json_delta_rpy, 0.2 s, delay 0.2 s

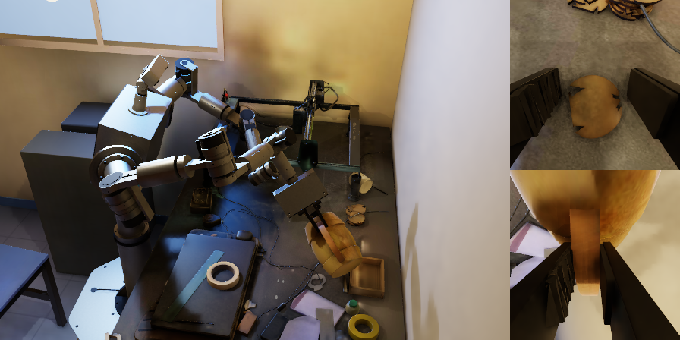R 584 -254 218, 56 -25 -79, 82 32 48, 19. L 592 50 21, 62 18 -77, 29 -96 0, 63. Camera 510 -1498 1265, -9 82 -56, 99 10 0

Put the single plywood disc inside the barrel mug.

{"right": {"grip": 0.00}, "left": {"position": {"x": 0.5, "y": -0.3, "z": -0.4}, "rotation": {"roll": -0.1, "pitch": -0.1, "yaw": 0.2}, "grip": 0.80}}
